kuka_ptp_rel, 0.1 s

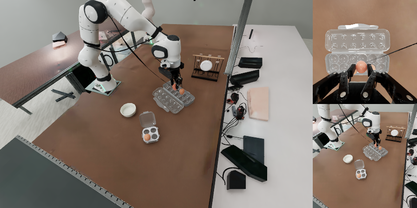R joints 24 27 -14 -110 9 136 124, 622 119 91, 2 2 -100, -87 49 -1, 41. Camera 867 -589 752, -35 56 -76, 90 42 -11

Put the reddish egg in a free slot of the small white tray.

PTP_REL {A1 -1.70, A2 0.24, A3 -0.89, A4 1.23, A5 0.30, A6 -1.21, A7 -1.76}
GRIP(0.2)
